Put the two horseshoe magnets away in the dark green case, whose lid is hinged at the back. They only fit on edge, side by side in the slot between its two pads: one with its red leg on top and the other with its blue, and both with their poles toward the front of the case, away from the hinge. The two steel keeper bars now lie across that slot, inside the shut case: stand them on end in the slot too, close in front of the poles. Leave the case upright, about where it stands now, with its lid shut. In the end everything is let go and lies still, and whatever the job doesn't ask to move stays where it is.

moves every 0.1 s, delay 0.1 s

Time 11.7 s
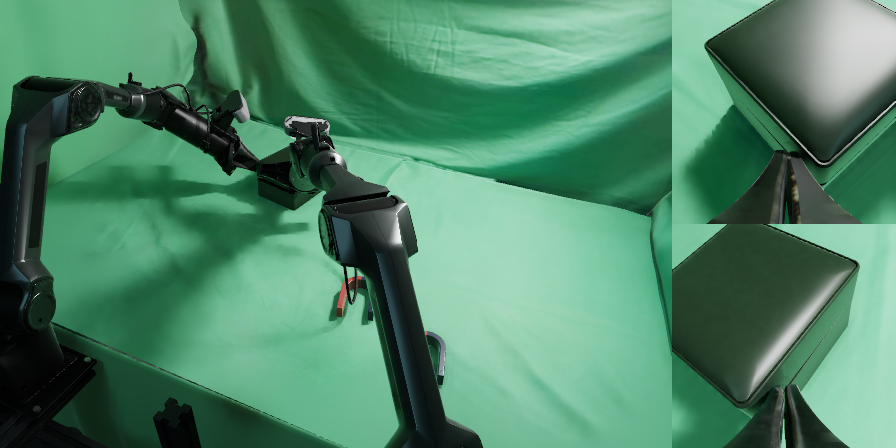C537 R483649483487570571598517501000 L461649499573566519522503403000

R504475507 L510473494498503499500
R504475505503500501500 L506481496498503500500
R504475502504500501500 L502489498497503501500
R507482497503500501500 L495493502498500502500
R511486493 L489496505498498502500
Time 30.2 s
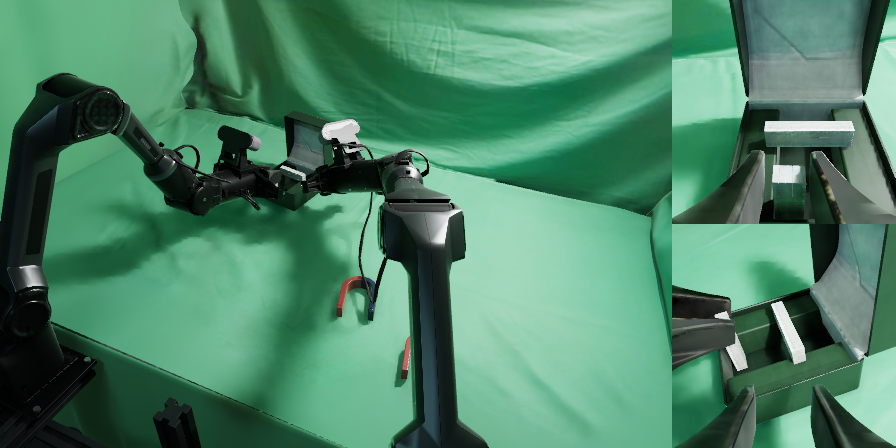C537 R489648484440546566578515561027 L470651492554529579583501444020

hold
hold
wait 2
L500499500500500500511
R500500500 L500498499499500500511
R493499499501499501500 L499493495499501500506
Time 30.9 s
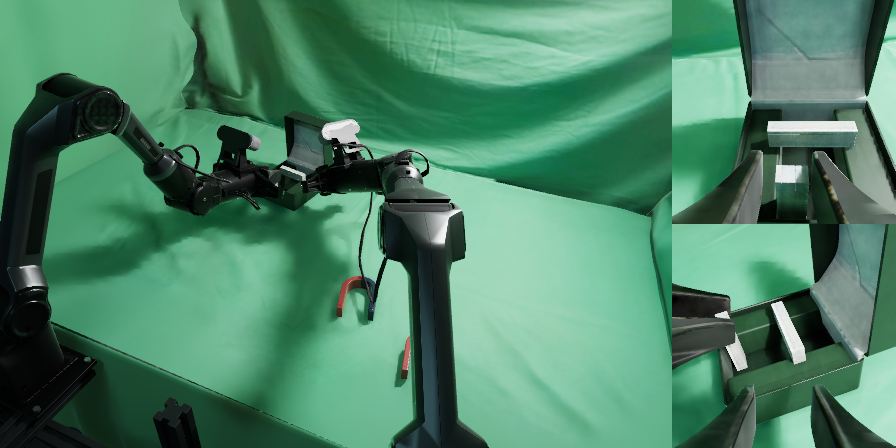C537 R489648484440546566578515561027 L470651492553529580583501444027

R486497498 L498488492
R485498502503500500500 L493479487497501494500
R484500507504502499500 L488473484495500488500
R482502514506505496500 L483476479485499474500
R481504521508507493500 L481481474476499463500
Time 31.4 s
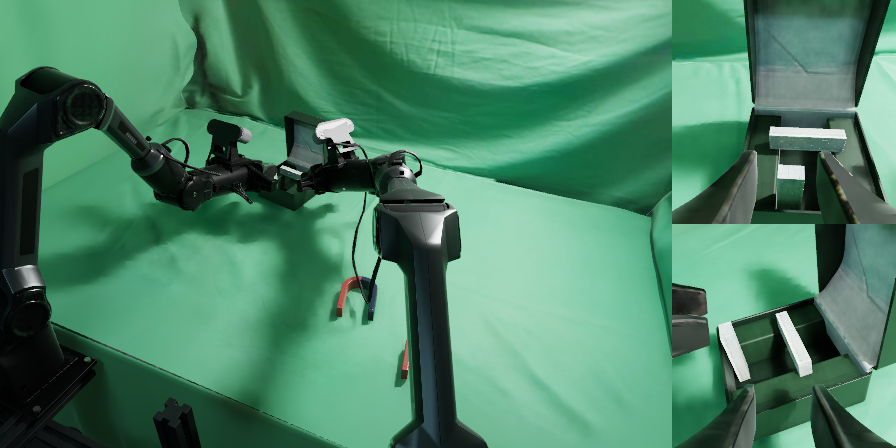C537 R486648486441544568579512560027 L467645488555528579583492445030

R482505523508508494500 L480484471468499455500
R484505522508508496500 L481484470464500452500
R490508518506506498500 L482485470461500452500
R495510516504504499500 L482487469459500453500
R498509513503502501500 L483489469458500457500
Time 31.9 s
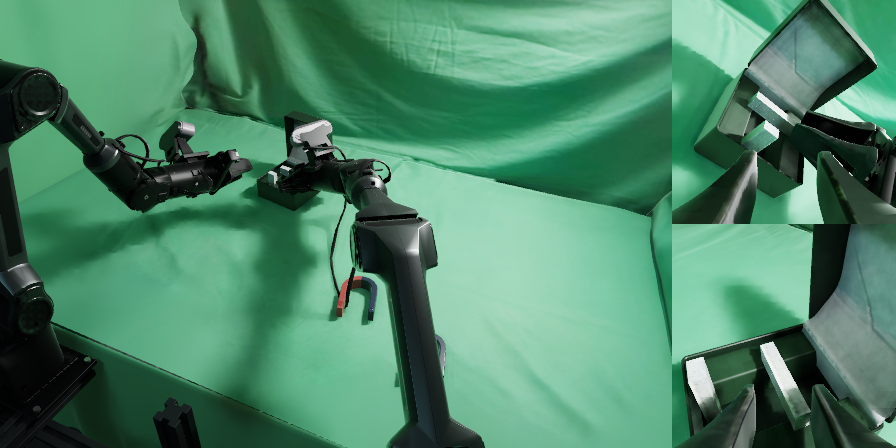C537 R480651495452540578585500553027 L456639477568526569555420476030

R499508510 L483490470458500460500
R499505505 L489492478470500472500
R499502502 L495494485481501483500
L500495492492501492500
R498498500 L501496495498501497500
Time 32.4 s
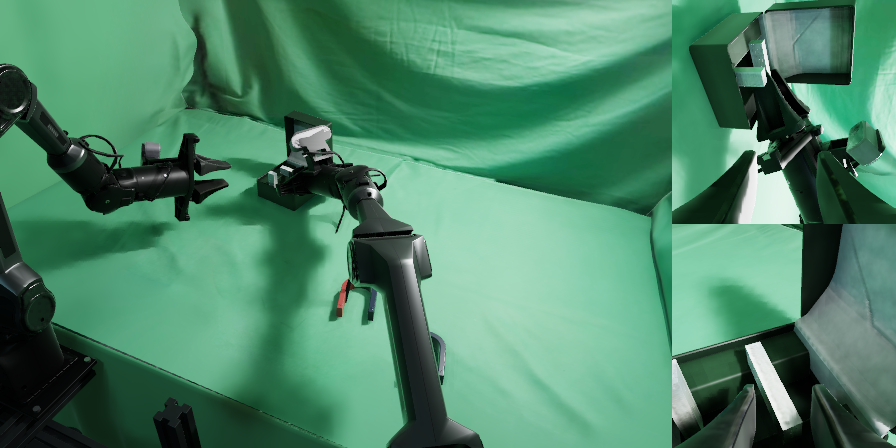C537 R480654498452538579586500552027 L451636470575525561522403513030

R498499500 L501496496
L501497497
L501497497
L501497498
L500498498
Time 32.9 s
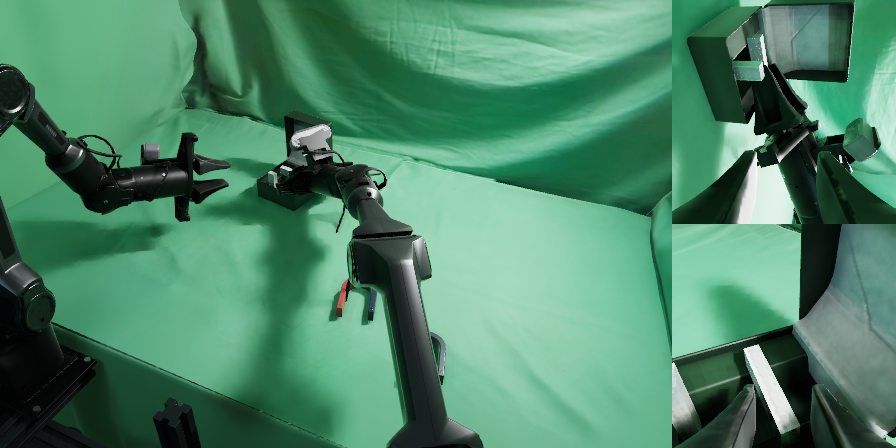C537 R480654498453538579586500552027 L451636469576525560520403514030

hold
hold
hold
hold
hold
R500500500500501500472 L503503502
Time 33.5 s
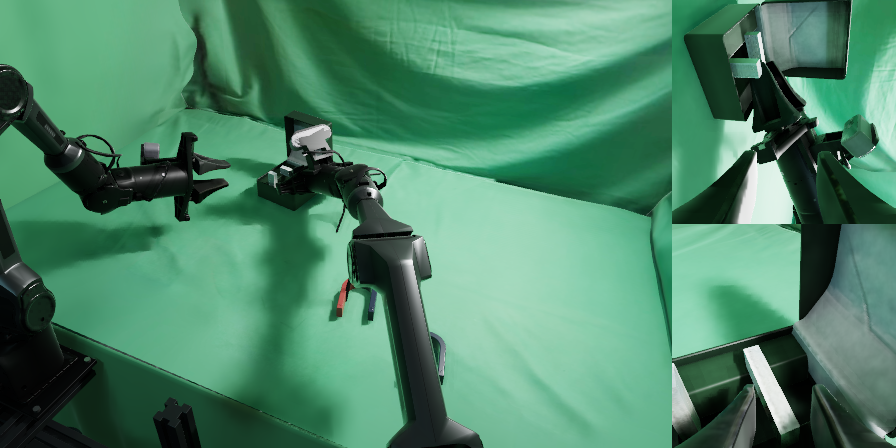C537 R480654498453538579586500552027 L451635469576524560520403514030

R501500500500501500472 L506505503499500501500
R501500500500501500486 L506506505
R501500500500501500491 L506506506
R506497499500501501491 L505504508
R511493499500500501491 L505503508
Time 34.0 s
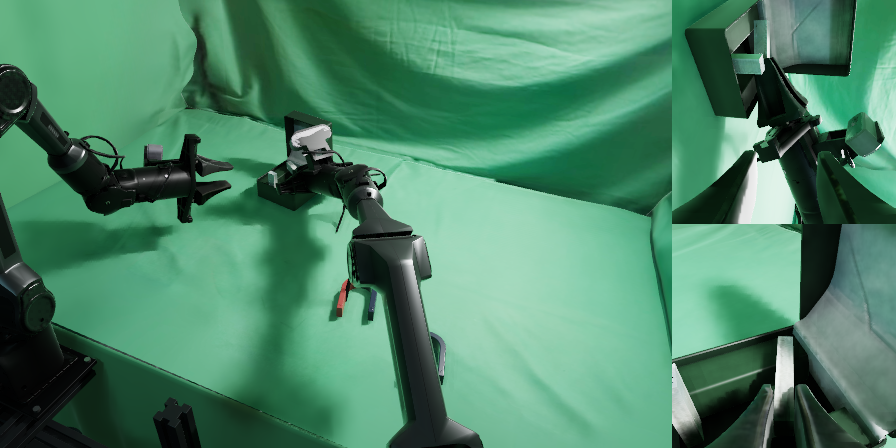C537 R480654498452538579586500551010 L452636469577525559520403514030

R511482497 L505503508
R511472495 L504503508
R502460485499495502491 L503502507
R491452475498489505491 L503501507500499500500
R476456461497482508491 L503501506
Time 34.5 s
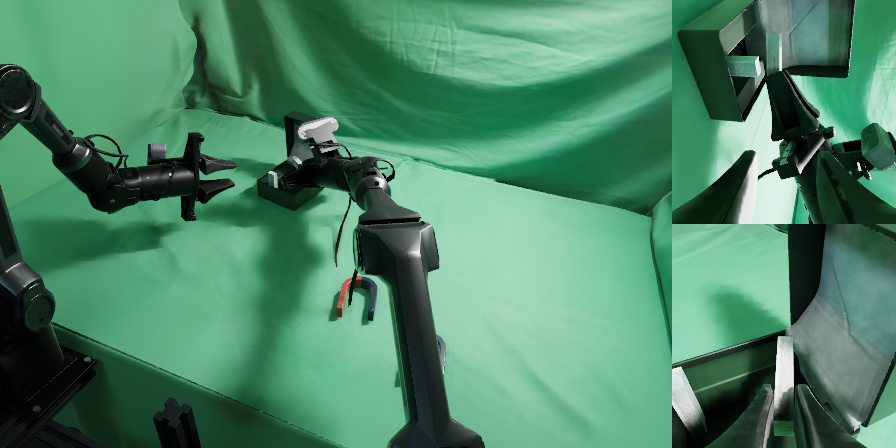C537 R482648495451539578585502553010 L453636470577524559520403514030

R467464452497477510491 L503501506
R462479447497475512491 L503500505
R460490445496474513491 L502501505
R470496458497480511491 L502501505
R479496471498486509491 L501501505
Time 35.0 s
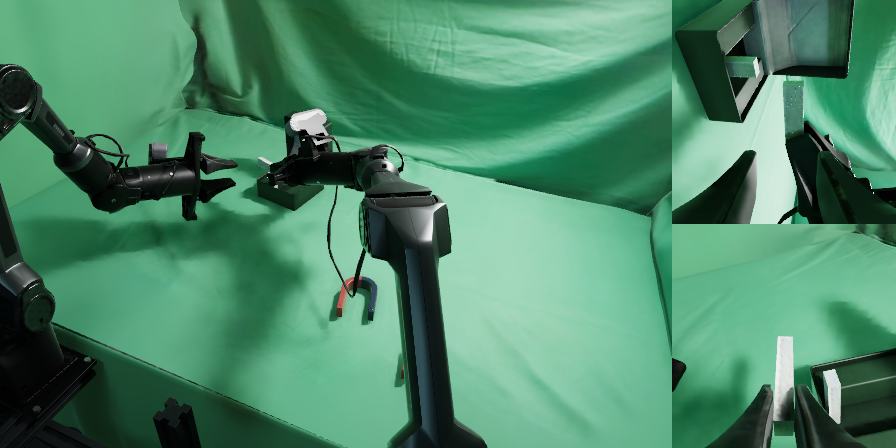C537 R469639474423535554562520576010 L454636471577524559520403514030

R489493485500493506491 L501502504
R494491493501497503491 L500502502
R496490496502498502491 L500502501
R497489498502498502491
R498489498502499502491
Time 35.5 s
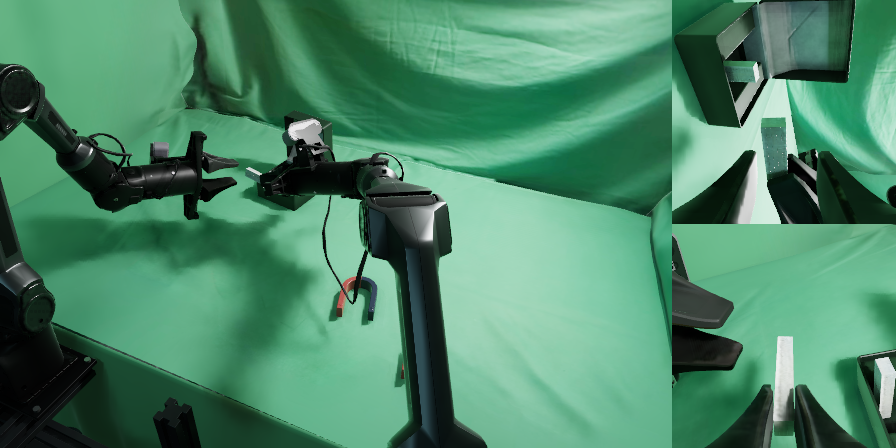C537 R467640471420533550558523578010 L454636472576524560520403514030

R498490498
R498491498
R499494499
R499498499
hold
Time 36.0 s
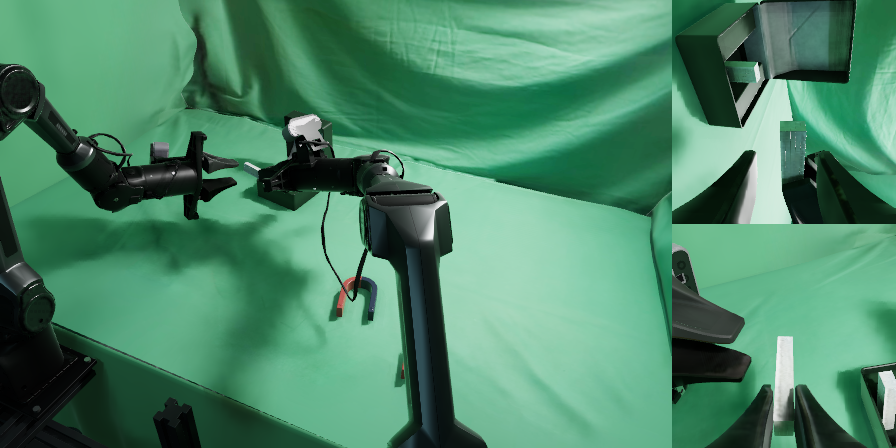C537 R466637470419531550557523579010 L454636472576524560520403514030

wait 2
L504500503500502500500
L508500507499503500500
L512501512
L515502515
L514503511
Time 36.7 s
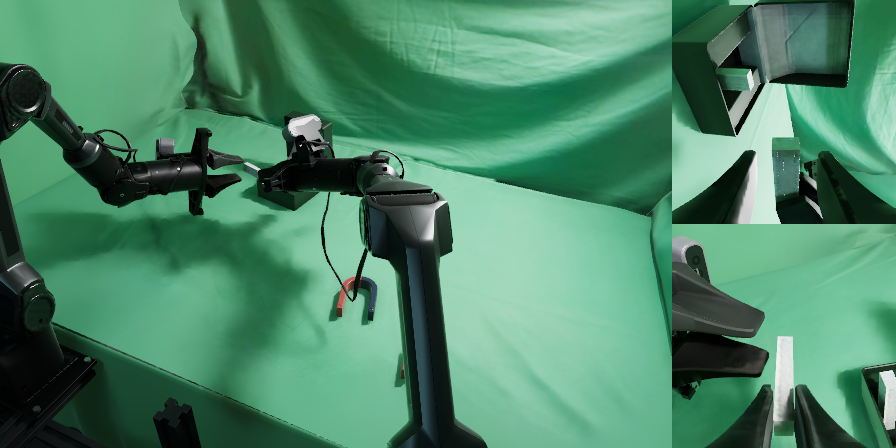C537 R466637470419530550557523579010 L457636475577524559520403514030

L511503508
L506503503
L503501502
L501500501
L500500500
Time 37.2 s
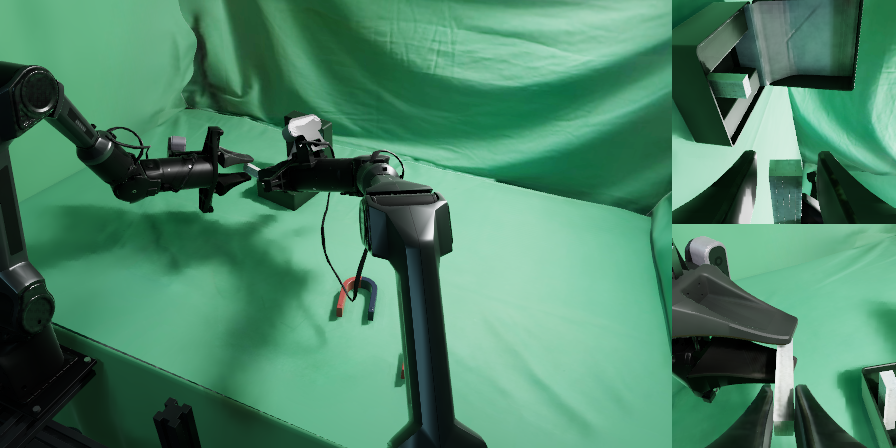C537 R466637470419530550557523579010 L460637478578525558521403514030

hold
hold
L500500500499499500470
L500500500500499500470
L500500500500500500485
L499499499500500500486
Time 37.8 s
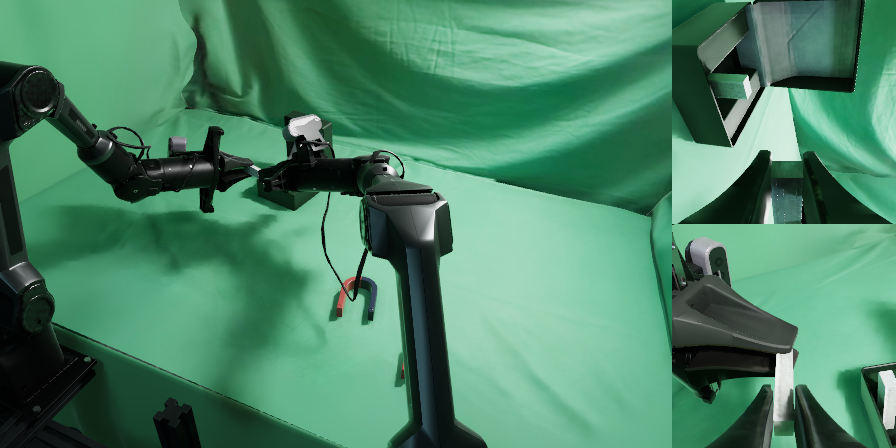C537 R467637470419530550557523579010 L460638478577525558521403514015

R500500500500499500515 L499499500500500500486
R500501500500499500515 L499500500500500500486
R500500500500500500511
hold
hold
